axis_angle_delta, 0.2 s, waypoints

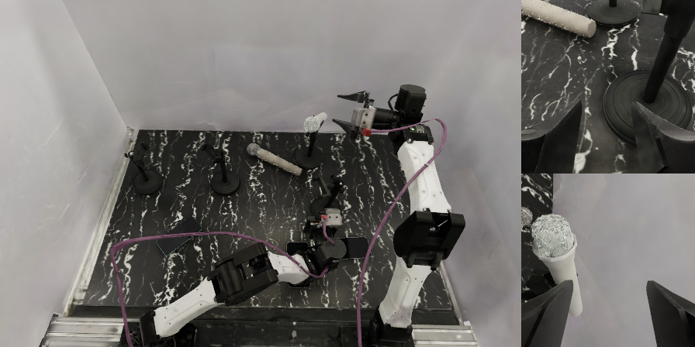R 557 -195 355, 38 91 -14, 53 -10 84, 68. L 361 -161 73, 100 2 -3, 2 -100 -1, 45. Camera -82 36 943, 57 -1 -82, 1 -100 2

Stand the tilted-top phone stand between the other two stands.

right position: 1.1 -0.8 -2.0; rotation: 0.02 0.67 0.75 2.6; gripper: 6.8
left position: -0.9 -3.0 -1.4; rotation: 0.87 0.32 -0.39 3.7; gripper: 4.6
